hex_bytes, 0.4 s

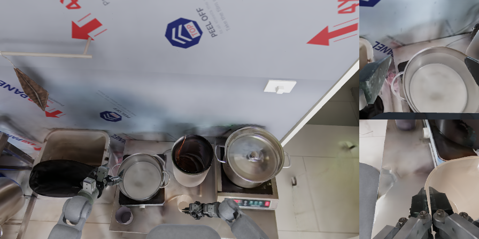R 32 1403 217, -72 68 9, 4 -9 100, 6. L -304 1136 380, 26 58 77, 95 0 -32, 88. Camera 1550, 1 87 50, 100 -1 0

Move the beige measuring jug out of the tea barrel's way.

5046434A38797F778EFFF800800800800800800000
